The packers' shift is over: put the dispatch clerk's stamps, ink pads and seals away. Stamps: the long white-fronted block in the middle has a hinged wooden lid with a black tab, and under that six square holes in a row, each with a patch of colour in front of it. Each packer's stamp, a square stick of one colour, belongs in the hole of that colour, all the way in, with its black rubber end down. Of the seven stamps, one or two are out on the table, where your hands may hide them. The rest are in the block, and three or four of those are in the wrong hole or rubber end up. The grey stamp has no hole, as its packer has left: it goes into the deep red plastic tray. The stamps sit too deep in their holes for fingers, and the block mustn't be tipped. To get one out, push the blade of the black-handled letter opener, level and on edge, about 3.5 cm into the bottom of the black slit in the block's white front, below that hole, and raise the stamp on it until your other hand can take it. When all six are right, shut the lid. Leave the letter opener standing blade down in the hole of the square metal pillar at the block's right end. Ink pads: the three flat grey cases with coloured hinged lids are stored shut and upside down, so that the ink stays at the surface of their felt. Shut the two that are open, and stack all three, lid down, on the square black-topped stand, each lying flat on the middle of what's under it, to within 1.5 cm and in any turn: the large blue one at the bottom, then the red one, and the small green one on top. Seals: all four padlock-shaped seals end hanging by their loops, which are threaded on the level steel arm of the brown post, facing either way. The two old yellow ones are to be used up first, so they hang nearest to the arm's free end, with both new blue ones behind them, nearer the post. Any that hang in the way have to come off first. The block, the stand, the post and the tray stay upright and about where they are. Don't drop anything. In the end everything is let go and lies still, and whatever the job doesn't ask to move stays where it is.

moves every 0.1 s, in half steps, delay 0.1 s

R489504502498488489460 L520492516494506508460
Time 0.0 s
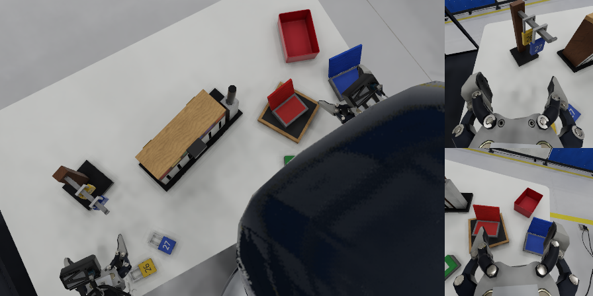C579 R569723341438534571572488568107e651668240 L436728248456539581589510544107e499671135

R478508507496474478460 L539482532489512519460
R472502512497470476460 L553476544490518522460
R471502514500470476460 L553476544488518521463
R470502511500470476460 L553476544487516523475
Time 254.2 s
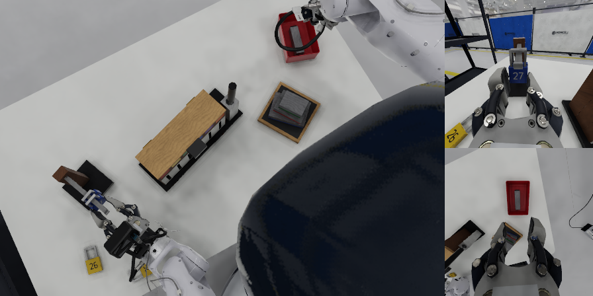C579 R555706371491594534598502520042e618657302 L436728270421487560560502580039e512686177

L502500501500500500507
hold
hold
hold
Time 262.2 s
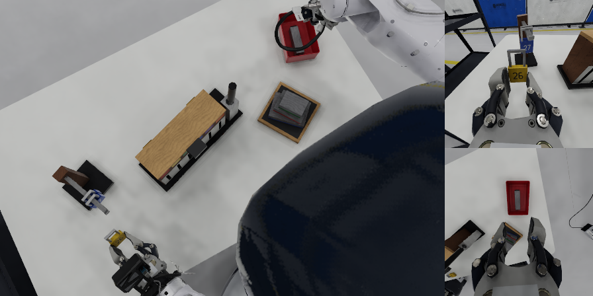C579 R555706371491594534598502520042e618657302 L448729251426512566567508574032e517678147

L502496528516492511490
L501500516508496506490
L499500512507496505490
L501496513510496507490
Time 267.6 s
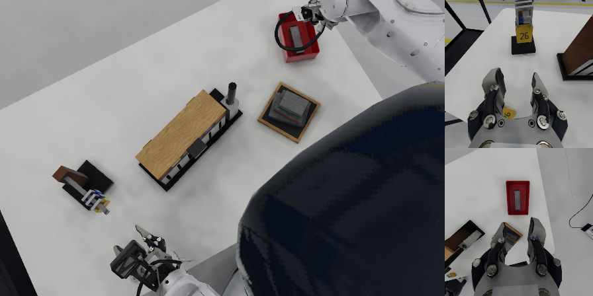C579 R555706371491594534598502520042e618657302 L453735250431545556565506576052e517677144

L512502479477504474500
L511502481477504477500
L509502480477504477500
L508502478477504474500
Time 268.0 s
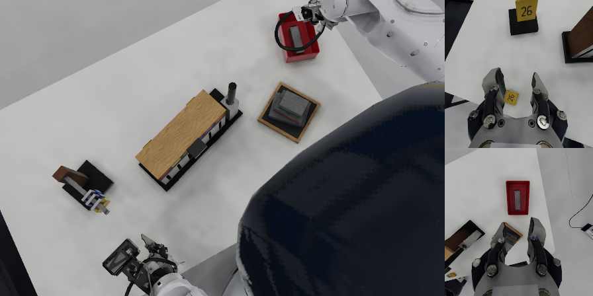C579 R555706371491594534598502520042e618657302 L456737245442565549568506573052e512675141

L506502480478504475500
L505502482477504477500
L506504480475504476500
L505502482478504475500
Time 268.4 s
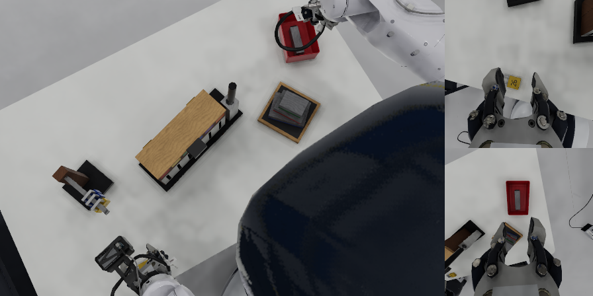C579 R555706371491594534598502520042e618657302 L460740239460585534571506570052e505676142

L504502481478504475500
L504504481477504477500
L504504481477504477500
L501504488486502488500
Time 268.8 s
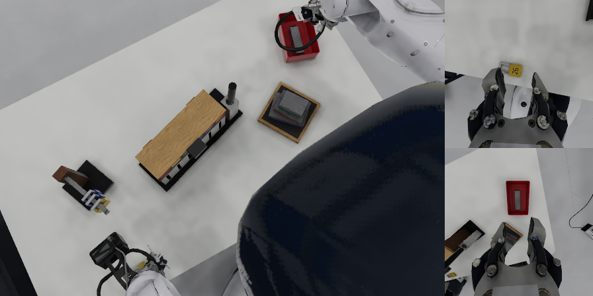C579 R555706371491594534598502520042e618657302 L462741235477595521574503567052e499677146

L495502489488502489500
L505508482483502483500
L499504487486502485500
L499502494493502493500e459492503
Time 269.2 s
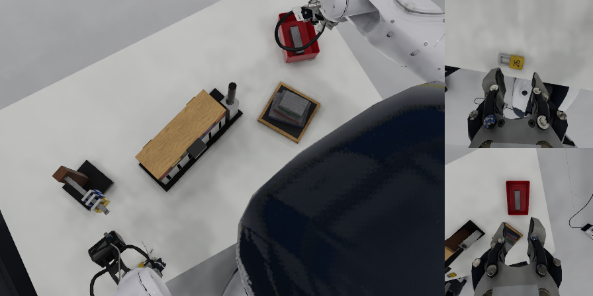C579 R555706371491594534598502520042e618657302 L464742232488599510575502566052e493678149

L497504493492500494500e451488500
L502506487486502488500
L505506486486504485500
L501506488488502489500
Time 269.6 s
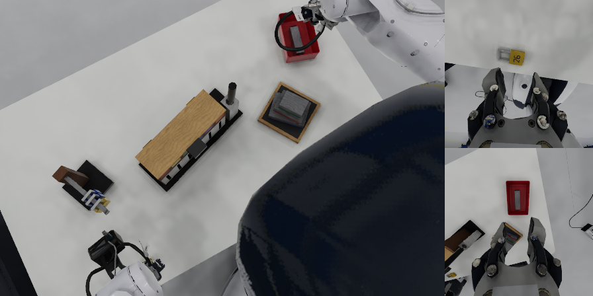C579 R555706371491594534598502520042e618657302 L465742230499600503576499565052e484676151

L495504489492502497500
L498502496e478490500
Le486492500
hold
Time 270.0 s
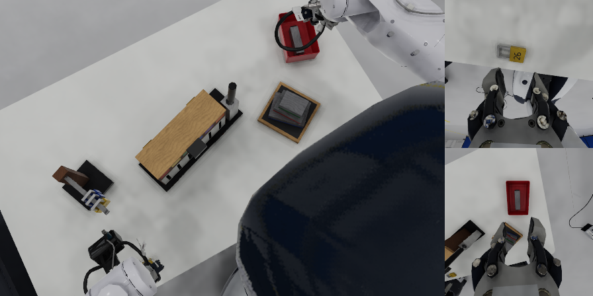C579 R555706371491594534598502520042e618657302 L465743229500600499576500565052e477673151

hold
hold
Le472484498
Le448468498
L495500497e438460501
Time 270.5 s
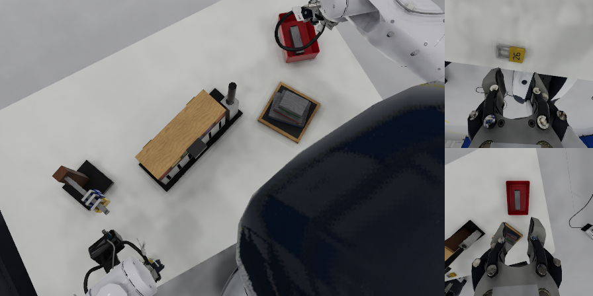C579 R555706371491594534598502520042e618657302 L465743229500600500576500565052e473671151

L499502497e436456505
L499502494e434450508
L497502491e430442510
L494502488e428436516
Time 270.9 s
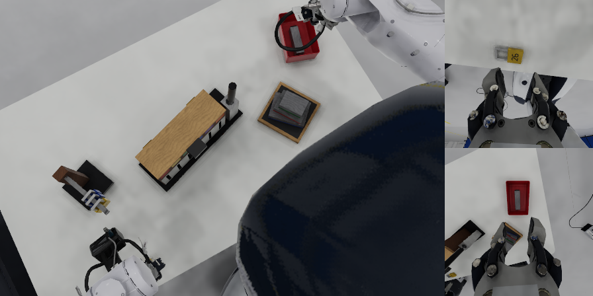C579 R555706371491594534598502520042e618657302 L466743230500600501577499564052e463664152

L493502485e429432519
L491502482e432430524
L489502480494496501500e436428526
L486502481494496501500e440426531
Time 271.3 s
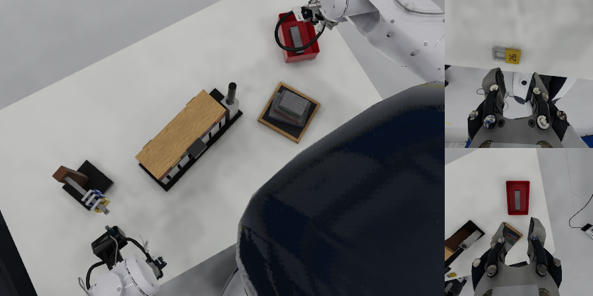C579 R555706371491594534598502520042e618657302 L466742231501600501578499563052e453655156

L486502481496494502500e441420537
L486502481496494502500e439412546
L487502484496494502500e438406555
L481502478495492504500e437394563
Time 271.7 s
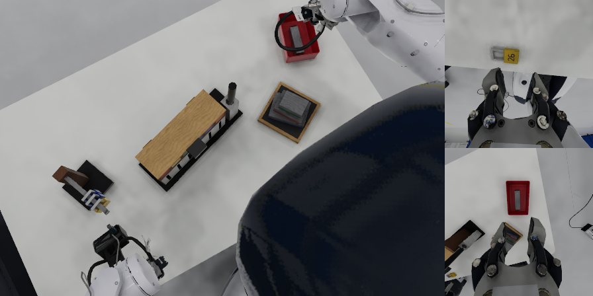C579 R555706371491594534598502520042e618657302 L467742232502600501579498561052e447649160

L476502471495490504500e437384573
L469504467494488505500e436372582
L463504462493488507500e439362592
L456502458492486509500e446370582
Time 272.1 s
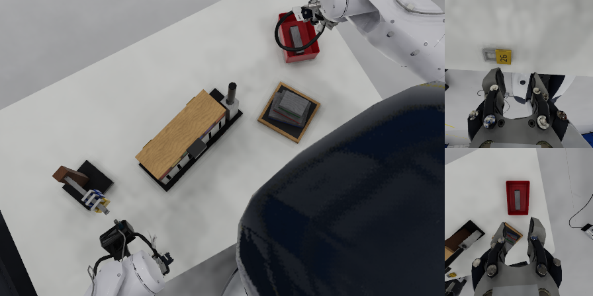C579 R555706371491594534598502520042e618657302 L470742234504600503581496559052e443644166

L451502454492484509500e452380569
L442502450490482510500e459390559
L437502447489480512500e465400547
L433502446489478512500e471410536
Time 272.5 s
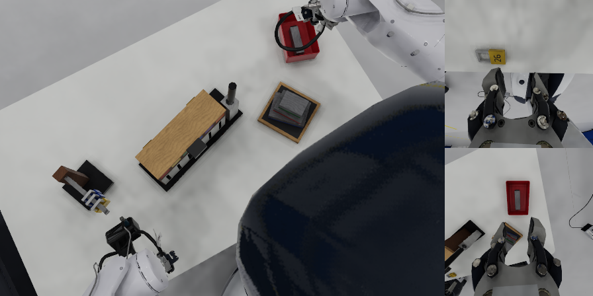C579 R555706371491594534598502520042e618657302 L473743235505600503582494557052e440639171

L433502446489478512500e476422525
L436502449489478512500
L439500451490480510500
L452502457493482507500e489456502
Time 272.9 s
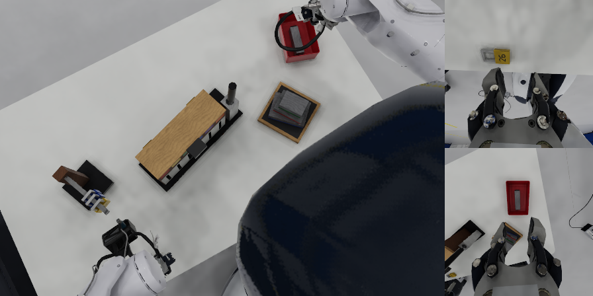C579 R555706371491594534598502520042e618657302 L470743234503600502581496558052e438634175

L460502463493482507500e490458508
L457502463492482509500
L456500462493482507500
L456500462493482507500
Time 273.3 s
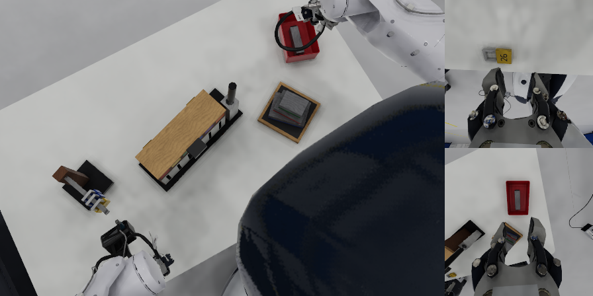C579 R555706371491594534598502520042e618657302 L469743233502600502581497559052e437631177

L473502469495488504500
L488504475494492501500
L495504482496494499500
L498502492
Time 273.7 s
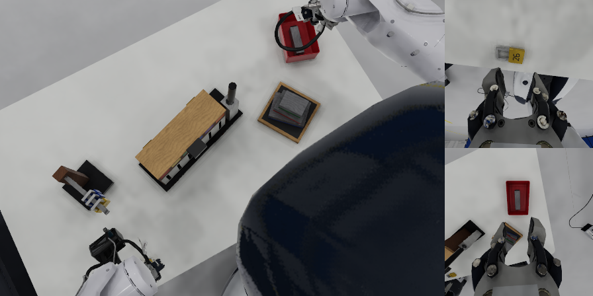C579 R555706371491594534598502520042e618657302 L465743229500600499577500564052e437629175

L499502494
L498500496
hold
hold
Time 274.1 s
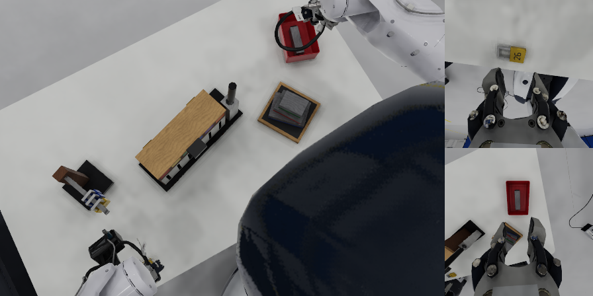C579 R555706371491594534598502520042e618657302 L465743229500600499577500564052e437629175

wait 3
L499502502500484500500
L498502503500468500500
L497502505501464498500
L497502505501464498500
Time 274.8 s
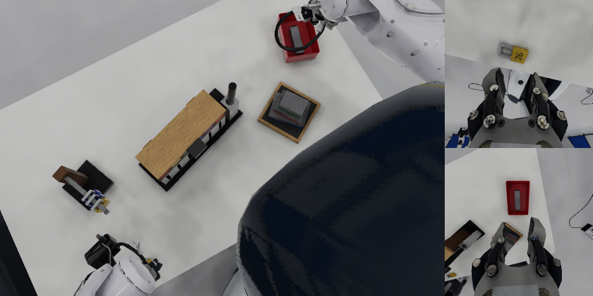C579 R555706371491594534598502520042e618657302 L465743229501600499566501575052e437630174

L497502505499464497500
L497500508501464498500e501504498
L494500508501464498500e500502500
L495502504500466500500
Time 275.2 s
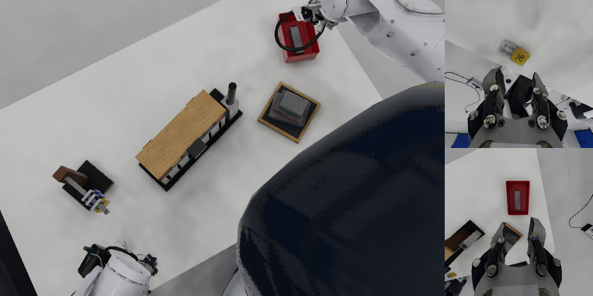C579 R555706371491594534598502520042e618657302 L464743230503600499543500590052e438633171

L497502505500464500500
L498502506501464498500
L495502507501464498500e499498502
L495502507501462498500e497492505
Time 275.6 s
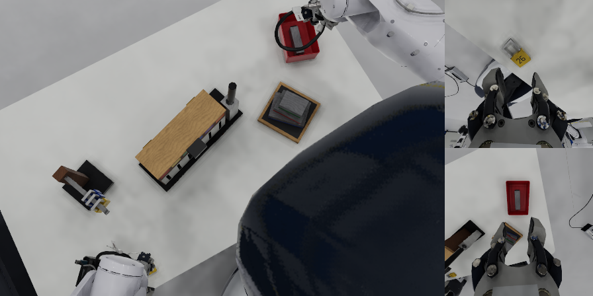C579 R555706371491594534598502520042e618657302 L463744230504600499517500599052e439634170

L495502504500464500500
L499502504501466498500
L498502506501464498500
L494502505500462500500
